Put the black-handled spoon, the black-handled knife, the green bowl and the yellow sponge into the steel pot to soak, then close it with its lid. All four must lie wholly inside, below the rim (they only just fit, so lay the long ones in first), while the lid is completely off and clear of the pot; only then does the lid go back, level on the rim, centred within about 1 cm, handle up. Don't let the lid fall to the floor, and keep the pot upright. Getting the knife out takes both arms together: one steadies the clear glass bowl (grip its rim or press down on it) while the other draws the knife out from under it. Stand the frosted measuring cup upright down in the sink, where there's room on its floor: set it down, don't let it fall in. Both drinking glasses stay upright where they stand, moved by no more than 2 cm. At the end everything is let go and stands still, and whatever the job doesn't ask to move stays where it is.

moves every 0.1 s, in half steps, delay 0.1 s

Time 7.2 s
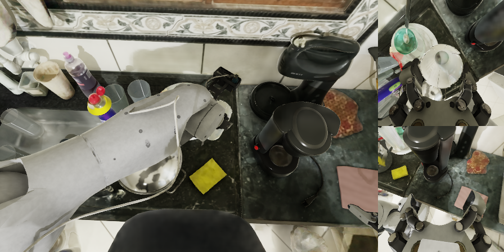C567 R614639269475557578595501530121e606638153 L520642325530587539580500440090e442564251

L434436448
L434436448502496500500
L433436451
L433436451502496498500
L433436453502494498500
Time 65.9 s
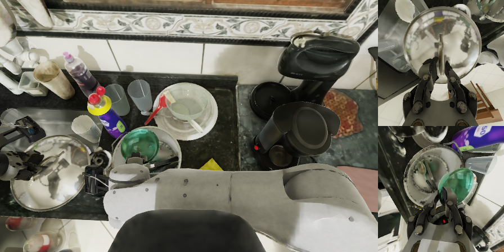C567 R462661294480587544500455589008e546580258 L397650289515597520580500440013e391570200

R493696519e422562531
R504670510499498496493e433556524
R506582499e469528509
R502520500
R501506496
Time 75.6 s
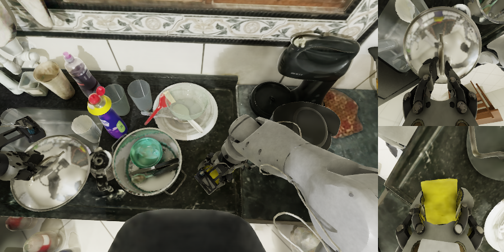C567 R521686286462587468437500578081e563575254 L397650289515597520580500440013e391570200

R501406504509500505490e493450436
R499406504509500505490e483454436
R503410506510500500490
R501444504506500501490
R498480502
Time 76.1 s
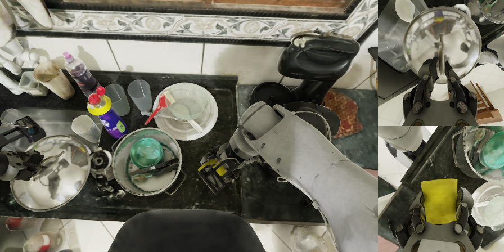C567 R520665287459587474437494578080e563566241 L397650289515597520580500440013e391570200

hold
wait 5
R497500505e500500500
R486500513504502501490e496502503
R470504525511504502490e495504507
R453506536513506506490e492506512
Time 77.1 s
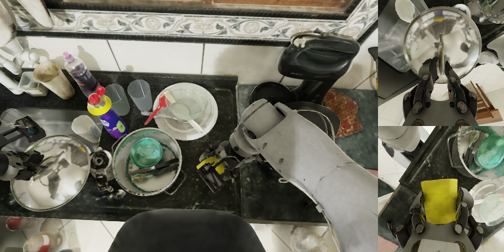C567 R518665290457588478439490578080e563565241 L397650289515597520580500440013e391570200

R439504545515508508490e489510518
R430504553515510508490e485512521
R420502554515512508490e484514525
R414500557515516508490e484516525
R410498554514520510490e482516525
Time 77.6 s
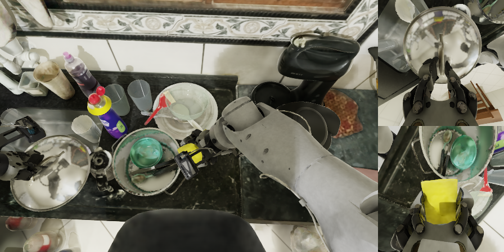C567 R499665304450586498450473582080e560568245 L397650289515597520580500440013e391570200

R411496550510524510490e482518525
R414496541503526508490e480518526
R418498532499528506490e480520526
R422500519495530505490e482520525
R430502506489528504490e484520523
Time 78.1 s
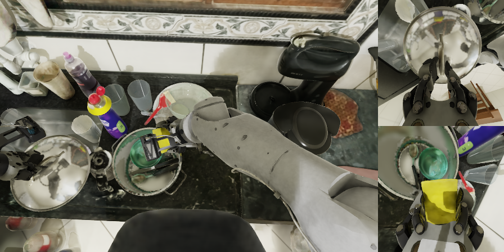C567 R479663315446583515476468592080e556572251 L397650289515597520580500440013e391570200

R438504494484526503490e483520521
R447508485482526501490e483520521
R451510474480522499490e485518519
R458508467478518500490e485518517
R464508468478514500490e486516515
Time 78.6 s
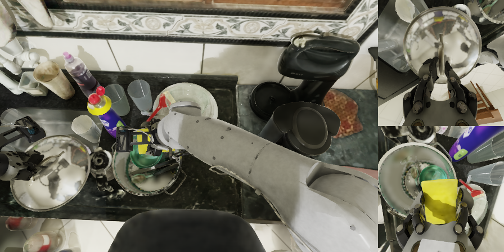C567 R466664311449585513498484599080e553576255 L397650289515597520580500440013e391570200

R473506470481510497490e488514512
R480506475486508498490e491510510
R487504482492504499490e495506505
R495504493e496504503
R498502498
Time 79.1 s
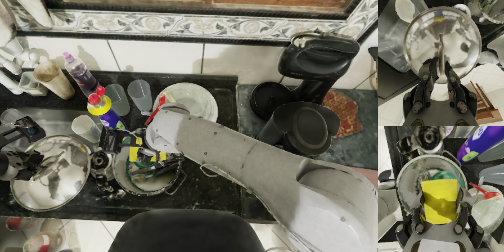C567 R462664306451587507504494600080e551578257 L397650289515597520580500440013e391570200

hold
R498504498
R498504498
hold
hold
R501544504e497520519
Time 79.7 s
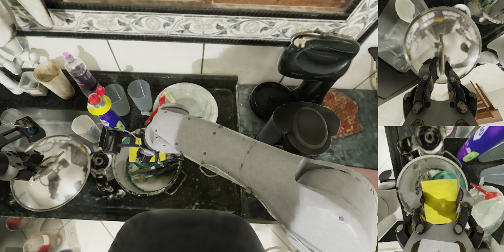C567 R462664306451587507504495600079e550580259 L397650289515597520580500440013e391570200

R503622504e492556546
R505646491e491566552
R505588481493498497490e493540530
R498522490
hold
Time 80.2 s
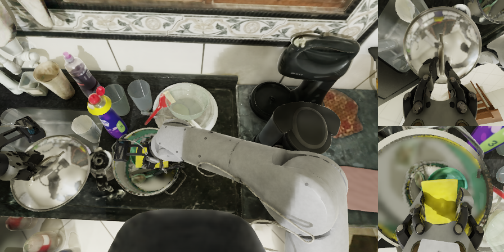C567 R462685306451587507504495600079e549588265 L397650289515597520580500440013e391570200

hold
hold
R500502500500500500517
R500502500500500500517
R500500500500500500511
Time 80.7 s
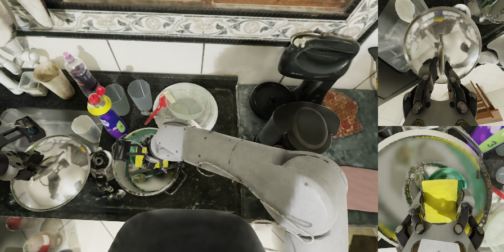C567 R462685306451587506504495600093e549588265 L397650289515597520580500440013e391570200

hold
hold
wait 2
R502456500
R504410499
R531394503
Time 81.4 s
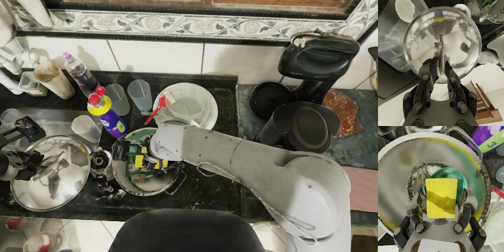C567 R462677305452587505504496600094e552585262 L397650289515597520580500440013e391570200

R559406500502502502500
R581422496
R586426495498502502500
R590430495
R592430494500504502500
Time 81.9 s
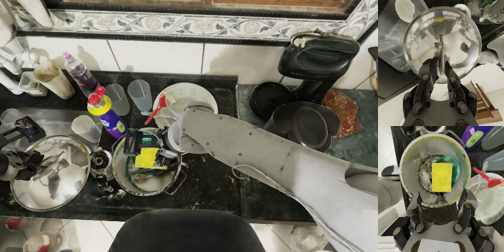C567 R481658303451587504504497600094e568575252 L397650289515597520580500440013e391570200

R590430493500504502500
R590430495500504500500
R590430495500504500500
R590430493500504502500
R590432493
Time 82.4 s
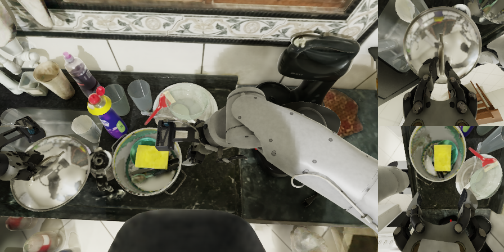C567 R503642300451587504506499600094e585571240 L397650289515597520580500440013e391570200

R590432493498504502500e570516458
R588432493e569524464
R586428493
R550454498
R517482503
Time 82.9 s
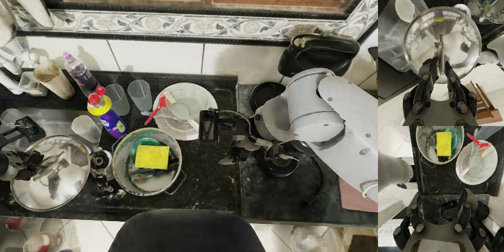C567 R524627298451587504507500600094e598574231 L397650289515597520580500440013e391569200

hold
hold
L531500501
L559502502
L575502501
L546502498
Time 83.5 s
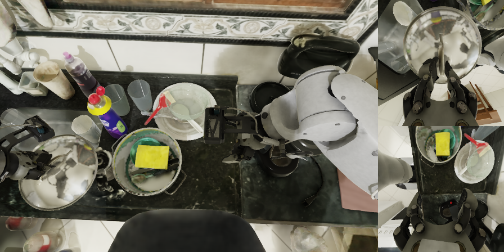C567 R524627298451587504507499600094e599574230 L406650289515597520580500440013e393568201

L547500500
L559500502
L575502501
L545502501
L545502502
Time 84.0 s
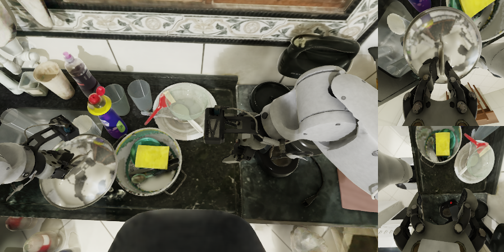C567 R524627298451587504507499600094e599574230 L420650290516597520580500440013e397564203

L560502508
L574504508
L543504505
L544504507
L559504512
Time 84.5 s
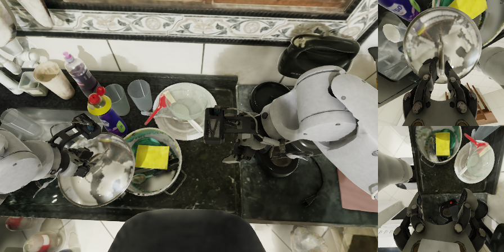C567 R524627298451587504507499600094e599574230 L433650292515597520580500440013e402561209

L572504516
L542504509
L542502511
L558502517
L572504518
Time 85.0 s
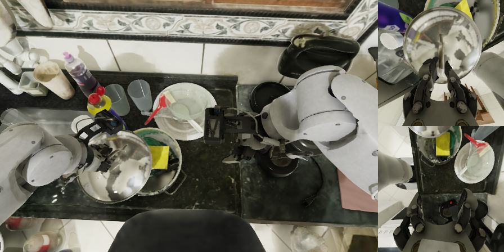C567 R524627298451587504507499600094e599574230 L448651295516597520580499440013e408558216

L542504511
L542504511
L558502519
L568502519
L544504511
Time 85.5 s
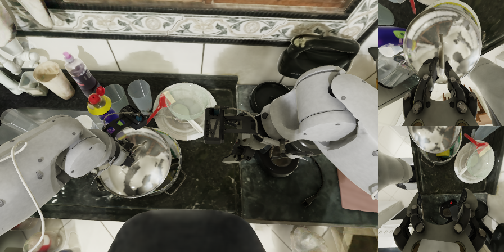C567 R524627298451587504507499600094e599574230 L462652299515597520580500440013e416556224

L525518506
L515530506
L513532504
L510528500
L510522500
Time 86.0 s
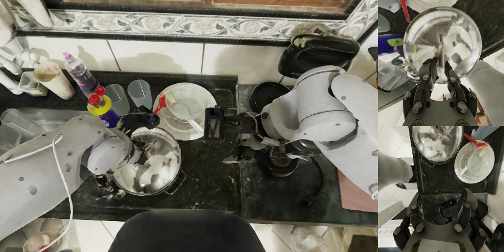C567 R524627298451587504507499600094e599574230 L467657300516597520580500440013e421556229

L506516499
L502512500
L500512500
L500514500
L500514500
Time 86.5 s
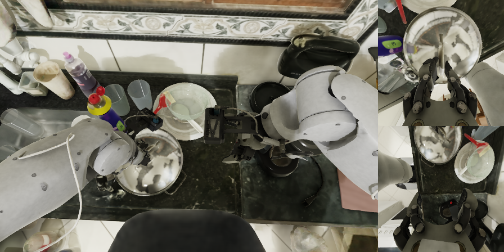C567 R524627298451587504507499600094e599574230 L468660300516597520580500440013e422556231

L498512498
L498512498
L498508500
hold
hold
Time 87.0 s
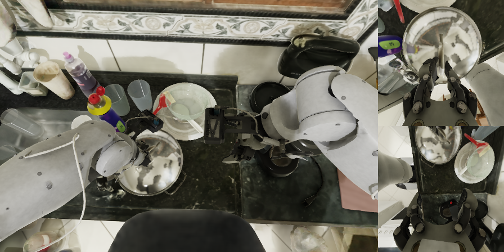C567 R524627298451587504507499600094e599574230 L468662300516597520580500440013e423556232

hold
L496504501502500502490
L492504503
L494502501
L496502499
L496502499
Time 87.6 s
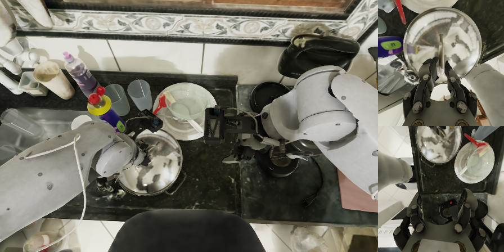C567 R524627298451587504507499600094e599574230 L467663301515597521580501440013e423556232

L496502499
L496502499
L498502498
hold
hold
L498502498500500502527
L498502498500500502527
L500502498500500500521
L502498502500500500505
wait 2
